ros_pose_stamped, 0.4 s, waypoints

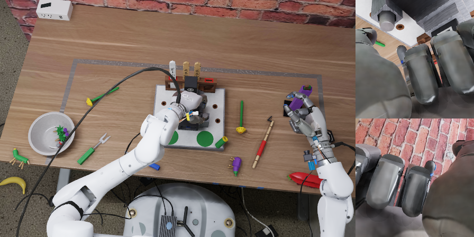R 505 -297 317, 37 90 24, -90 28 34, 34, tips -26 -142 240, -22 -183 240, -2 -142 143, 18 -144 136, 36 -150 126. L 521 -44 147, 1 -26 -97, 100 4 0, 34, tips -48 141 232, -46 183 232, -14 143 136, 7 145 130, 26 152 122. Camera -9 -10 1352, 38 4 -92, 10 -100 0
right_pose: {position: {x: 0.5049, y: -0.2974, z: 0.3172}, orientation: {x: -0.247, y: 0.563, z: 0.547, w: 0.567}}
right_gripper: {position: 0.0342}
right_thumb: {thumb_x: -0.0258, thumb_y: -0.1417, thumb_z: 0.2402}
right_index: {index_x: -0.0224, index_y: -0.1827, index_z: 0.2400}
right_middle: {middle_x: -0.0021, middle_y: -0.1422, middle_z: 0.1428}
right_ring: {ring_x: 0.0178, ring_y: -0.1443, ring_z: 0.1364}
right_little: {little_x: 0.0359, little_y: -0.1505, little_z: 0.1255}
left_pose: {position: {x: 0.5212, y: -0.0442, z: 0.1468}, orientation: {x: 0.688, y: 0.713, z: -0.091, w: 0.096}}
left_gripper: {position: 0.0344}
left_thumb: {thumb_x: -0.0479, thumb_y: 0.1414, thumb_z: 0.2321}
left_index: {index_x: -0.0462, index_y: 0.1828, index_z: 0.2324}
left_middle: {middle_x: -0.0135, middle_y: 0.1430, middle_z: 0.1357}
left_ring: {ring_x: 0.0069, ring_y: 0.1451, ring_z: 0.1305}
left_little: {little_x: 0.0256, little_y: 0.1515, little_z: 0.1215}

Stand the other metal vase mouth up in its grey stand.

right_pose: {position: {x: 0.5050, y: -0.2974, z: 0.3169}, orientation: {x: -0.248, y: 0.564, z: 0.549, w: 0.565}}
right_gripper: {position: 0.0361}
right_thumb: {thumb_x: -0.0254, thumb_y: -0.1425, thumb_z: 0.2399}
right_index: {index_x: -0.0221, index_y: -0.1818, index_z: 0.2398}
right_ring: {ring_x: 0.0178, ring_y: -0.1444, ring_z: 0.1363}
left_pose: {position: {x: 0.5293, y: -0.0475, z: 0.1410}, orientation: {x: 0.685, y: 0.717, z: -0.087, w: 0.098}}
left_gripper: {position: 0.0364}
left_thumb: {thumb_x: -0.0475, thumb_y: 0.1421, thumb_z: 0.2319}
left_index: {index_x: -0.0459, index_y: 0.1820, index_z: 0.2322}
left_little: {little_x: 0.0256, little_y: 0.1516, little_z: 0.1215}
